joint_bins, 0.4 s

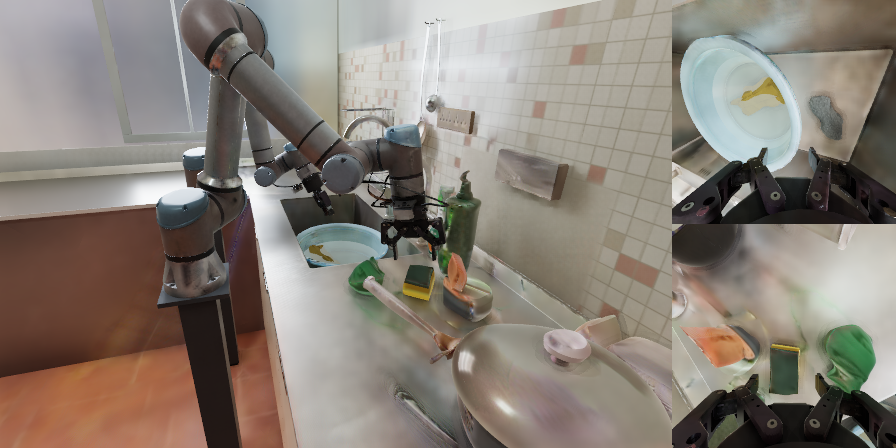R joints 59 -76 118 -141 -89 -85, 531 -442 284, 16 -7 -98, -80 58 -17, 88. L joints 66 -61 143 -201 -97 -30, 478 178 183, 40 -31 -86, 0 94 -34, 67. Camera 130 -1134 701, 25 89 -38, 96 -28 0

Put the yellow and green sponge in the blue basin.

128 138 129 117 128 128 255 128 128 128 128 128 128 194
